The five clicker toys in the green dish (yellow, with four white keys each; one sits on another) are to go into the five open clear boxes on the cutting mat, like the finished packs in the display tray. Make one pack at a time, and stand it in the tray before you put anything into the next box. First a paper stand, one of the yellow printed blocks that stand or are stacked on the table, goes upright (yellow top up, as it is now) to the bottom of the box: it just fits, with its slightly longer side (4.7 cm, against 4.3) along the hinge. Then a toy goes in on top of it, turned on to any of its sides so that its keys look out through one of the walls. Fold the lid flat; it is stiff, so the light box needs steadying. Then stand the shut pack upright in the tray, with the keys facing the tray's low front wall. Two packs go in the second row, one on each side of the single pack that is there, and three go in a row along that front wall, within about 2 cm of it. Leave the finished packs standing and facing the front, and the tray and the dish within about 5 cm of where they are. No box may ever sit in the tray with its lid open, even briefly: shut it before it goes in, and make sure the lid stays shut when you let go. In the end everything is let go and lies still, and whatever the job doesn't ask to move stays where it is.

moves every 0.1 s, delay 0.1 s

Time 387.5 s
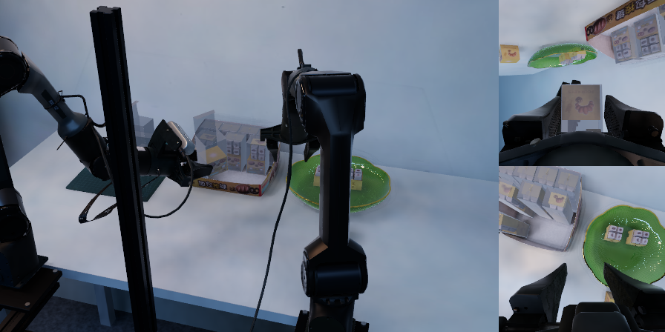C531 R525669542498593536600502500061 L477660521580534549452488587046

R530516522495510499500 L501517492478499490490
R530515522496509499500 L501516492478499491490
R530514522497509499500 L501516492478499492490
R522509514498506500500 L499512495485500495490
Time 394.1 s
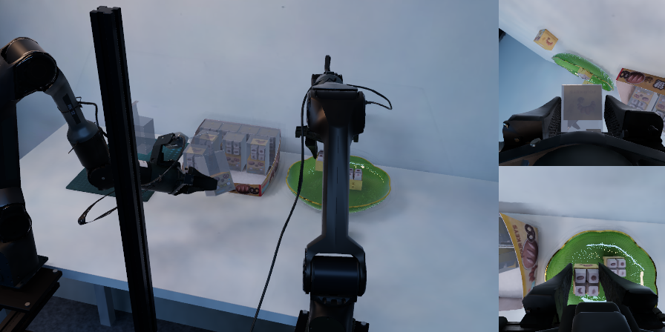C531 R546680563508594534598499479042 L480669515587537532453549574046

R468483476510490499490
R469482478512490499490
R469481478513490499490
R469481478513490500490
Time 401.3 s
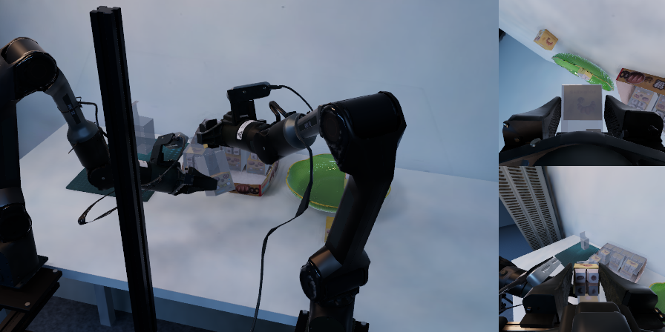C531 R480638522448528580585507553042 L480669515587537532453549574046

R496500506
R495501506
R496500505
R496500506
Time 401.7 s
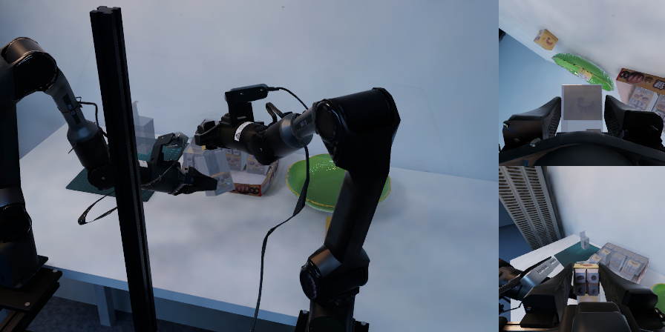C531 R479639523448528580585507553042 L480669515587537532453549574046

R495500506
R495500506
R496500506
R496500506
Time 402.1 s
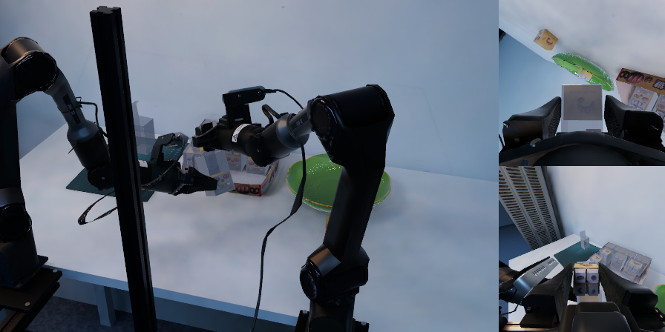C531 R478641525448528580585507553042 L480669515587537532453549574046

R496499506
R496500506
R495501506
R496500505
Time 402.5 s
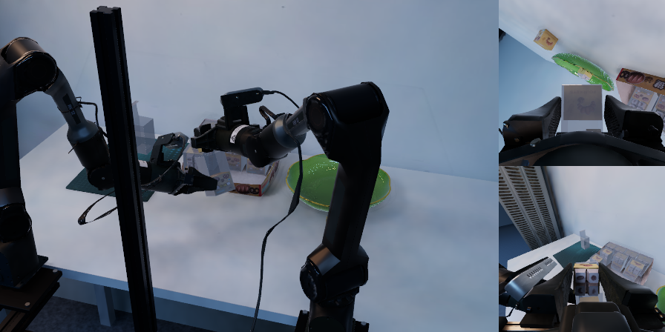C531 R477643526448528580585507553042 L480669515587537532453549574046

R496501505
R497502505
R498501505
R499501504
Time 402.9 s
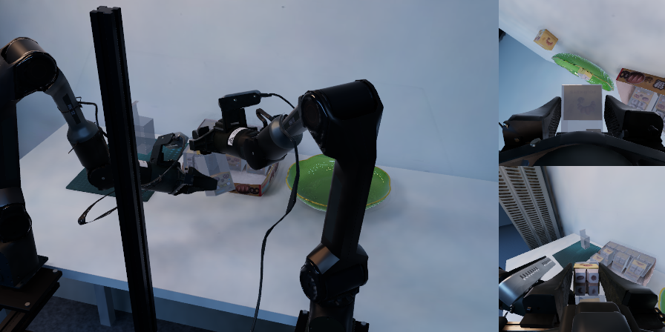C531 R476644527448529580585507553042 L480669515587537532453549574046

R499502504
R500502503
R501503504
R502504505
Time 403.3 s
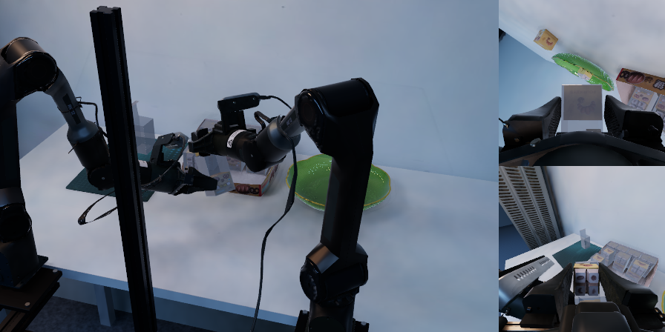C531 R476646528447528580585507553042 L480669515587537532453549574046

R503504504
R504504505
R504505506
R503504505
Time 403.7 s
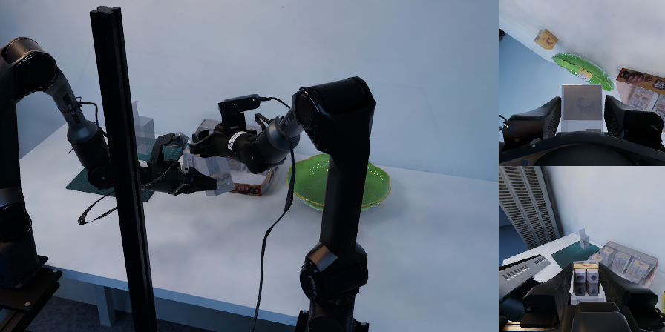C531 R476647529448528581585507553042 L480669515587537532453549574046

R503504503
R503505501
R502505498
R502507495
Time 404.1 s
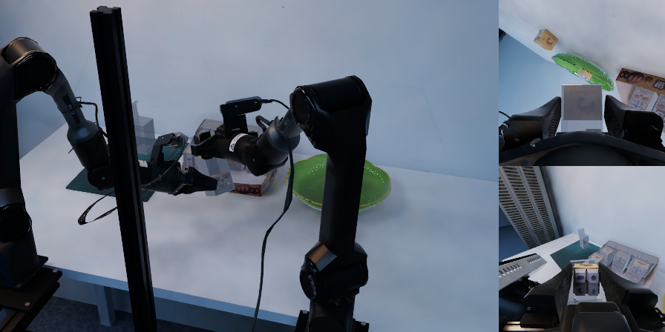C531 R477649530447527581585507553042 L480669515587537532453549574046

R502507494
R502508496
R502509497
R502509498
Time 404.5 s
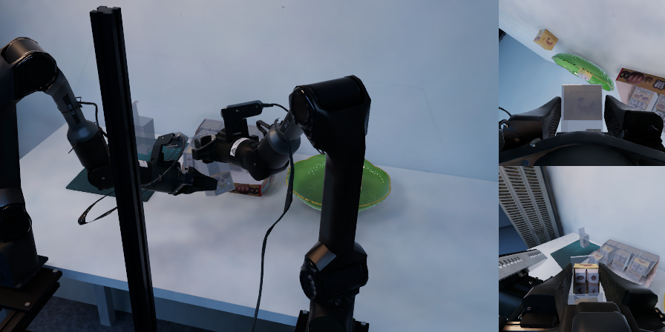C531 R477650529447527581584507553042 L480669515587537532453549574046

R503510498
R503511498
R503511498
R502513498 L501498501
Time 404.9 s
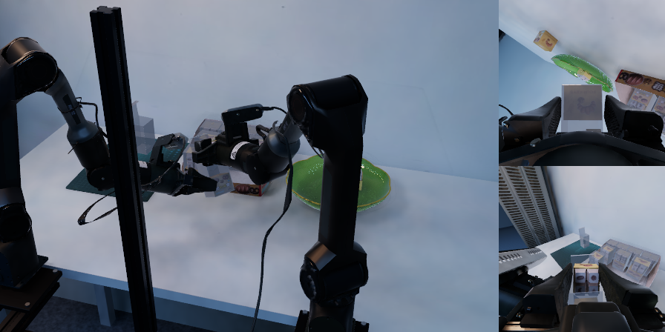C531 R477652529447525581584507553042 L479669515587538531452549573046

R503515498 L501497501
R503515498 L501498501
R503517497498500498490 L502497500
R503519496497500497490 L502496500
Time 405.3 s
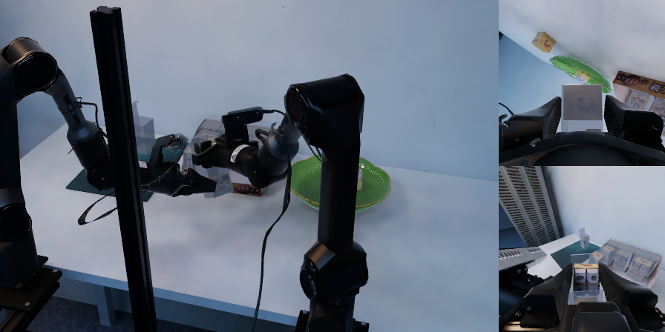C531 R477653529446523581584508553042 L479670515586539532451549573046

R503519496497500497490 L502495501
R503518496497500496490 L503493500
R503517496497500496490 L503492501502500498490
R504516496496500496490 L503492501502500498490
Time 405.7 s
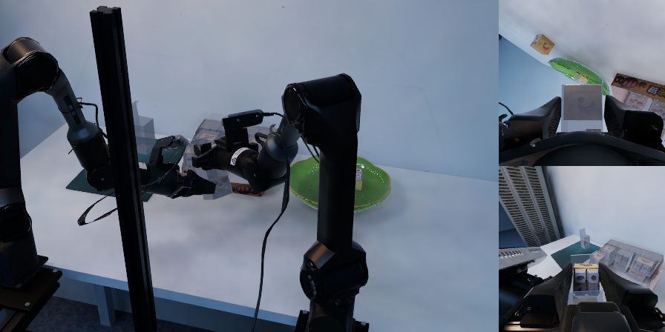C531 R476653529446522581584508554042 L479671515586540531451549572046

R504516496496500496490 L504491501502501497490
R504516496496500496490 L504491501502501497490
R504515497496501496490 L504491501502500497490
R504515497496501496490 L504491501502500497490
R504516496496500496490 L504491501502500497490
R504515496496500496490 L504491501502501497490
R504515496496500496490 L504491501502501497490
R504516496496500496490 L504491501502500497490
R504516497496500496490 L504491501502500497490
R504515496496500496490 L504491501502500497490
R504515496496501496490 L504491501502501497490
R504515497496500496490 L504491501502501497490
R504515497496500496490 L504491501502500497490
R504516496496500496490 L504491501502500497490
R504515497496501496490 L504491501502500497490
R504515496496500496490 L504491501502501497490
R504515496496500496490 L504491501502501497490
R504515496496500496490 L504491501502500497490
R504516496496500496490 L504491501502500497490
R504516497496500496490 L504491501502500497490
R504515497496500496490 L504491501502501497490
R505515497496501496490 L504491501502501497490
R505515496496501496514 L504491501502500497490
R504515497496500496512 L504491501502500497490
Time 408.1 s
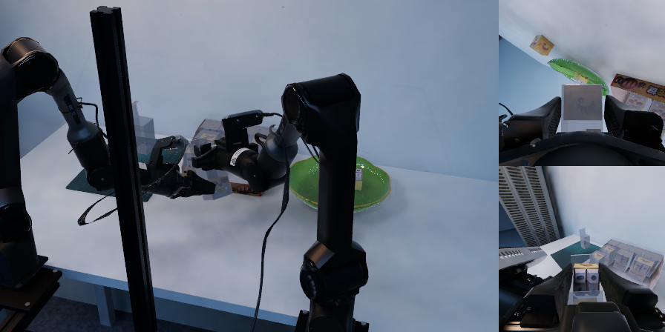C531 R476654529446522581584508554044 L479671515586541531451548572046

R504515496496500496507 L504491501502500497490
R504515496496500496500 L504491501502500497490
R503515496496500496500 L504491501502500497490
R503515496496500496500 L504491501502501497490
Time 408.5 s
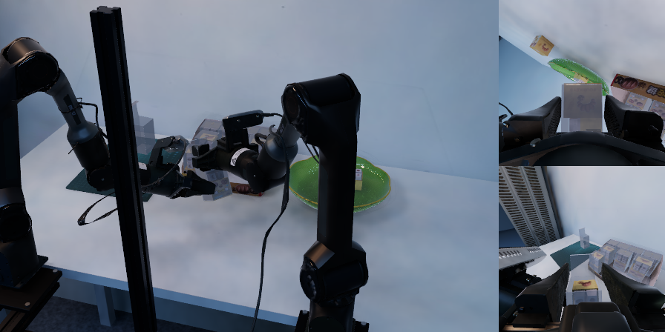C531 R477654529446522581584508553053 L479671515586541531451548572046

R506511492496500496500 L504491501502500497490
R509506488496500496500 L504491501502500497490
R511503485496500496500 L504491501502500497490
R512499484496500497500 L503491502502500497490
R512495485497500497493 L501496501505505500490
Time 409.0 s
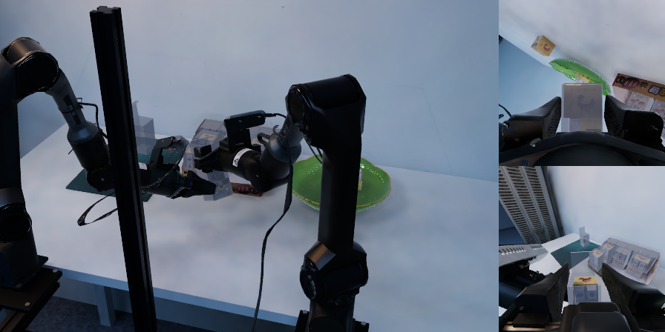C531 R478653527447524581584507553053 L479671515586540531452548573046

R512492485498501497493 L499501499509510502490
R512491485498501497486 L497506497513514505490
R512491484498501497486 L496511496514517506490
R510494487496501494486 L494514495514518506490
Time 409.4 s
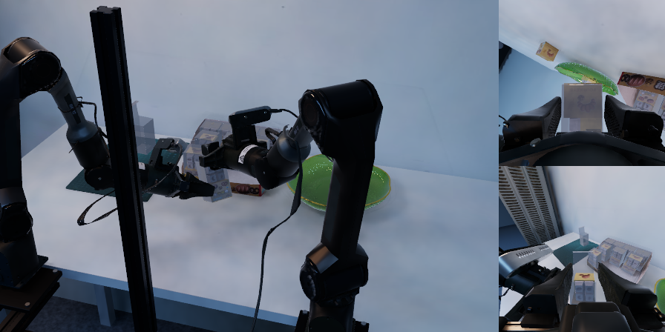C531 R481649522447526581585506553038 L478672514588540525459539582046

R509498490495502491486 L494514495513519505490
R507500491494502488486 L495513495513520504490
R506498493494502488486 L495513495513520503490
R506496494490501486488 L495513496513520502490
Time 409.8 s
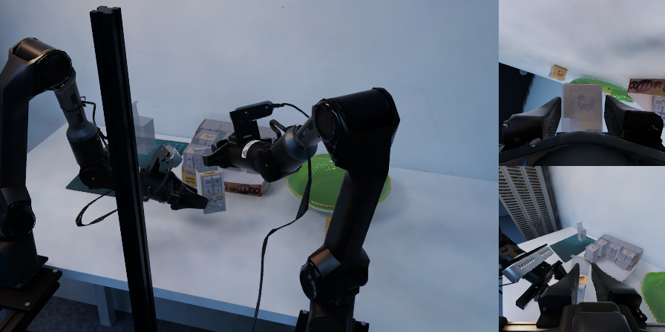C531 R484648519452535580586501551016 L476677512590543511476525594046

R506497493486500485491 L495513495512521501490
R504501493481496487494 L495512496512521500490
R501504492478494490500 L494512495511521500490
R497508494477492492500 L494515495511521499490
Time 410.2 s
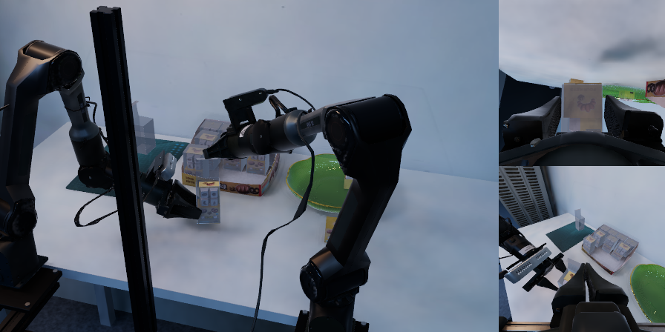C531 R486647518458553573585496552000 L474682511590544496499513599046

R494512497476490494500 L494518496511521498490
R490519502477491492500 L496517498508514498490
R487523504478491489500 L498515499504508499490
R487524506479494486500 L499514500502503499490
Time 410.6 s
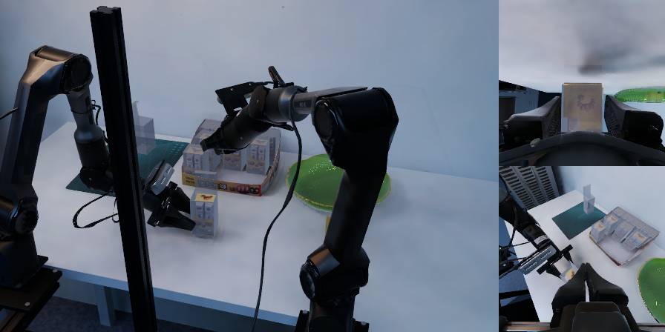C531 R483650518456572554580504560000 L472688509588544482519502598046

R488525507481495483500 L500514502
R489529507484497482500 L500509502
R491533507486498482500 L501503504
R496537504491500487500 L501500505
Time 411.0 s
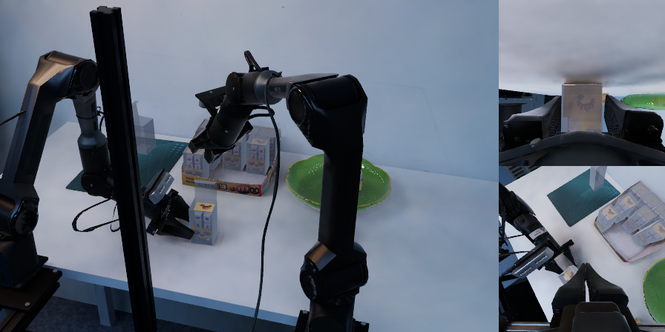C531 R478659522467587536577503563000 L471692508587544479523501597046

R500538502495500493500 L501500505
R501524494497500497500 L501500505
R500512487 L501499505
R498504481 L501499505
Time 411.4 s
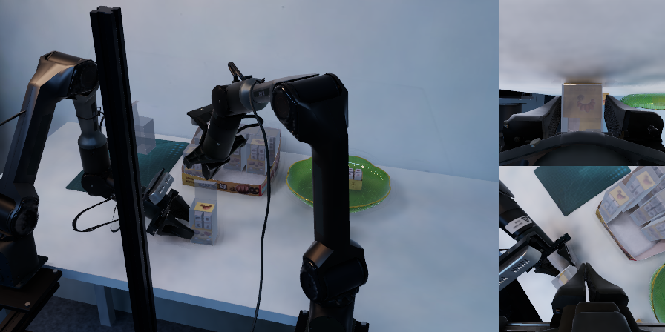C531 R477669522474592530577501563000 L471692508588544479523501597046

R498500479 L501500504
R498499479 L500500503
R499501479 L500500503
R499506479 L500499503
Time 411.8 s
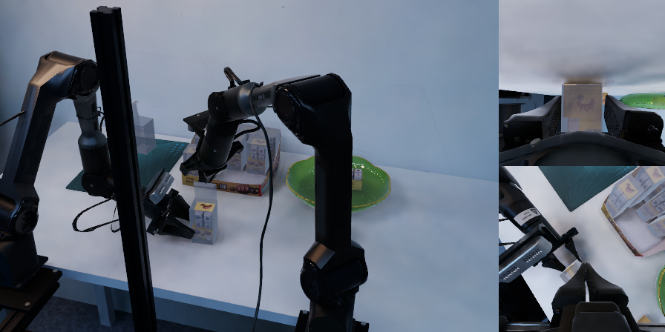C531 R476669516474592530577501564000 L471692508588543480522501597046

R499509480 L500500503
R500512482 L500500503
R500514484 L500499503
R501510489 L500499503
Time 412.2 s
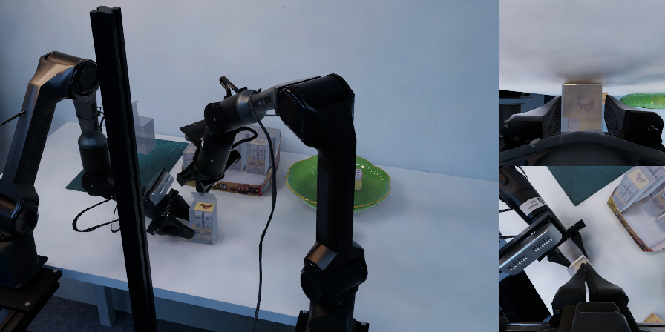C531 R474672511474592530577501563000 L471692508588543480523501597046

R502510491 L500500503
R502511492 L500500503
R502512493 L500499503
R503509494 L501499503
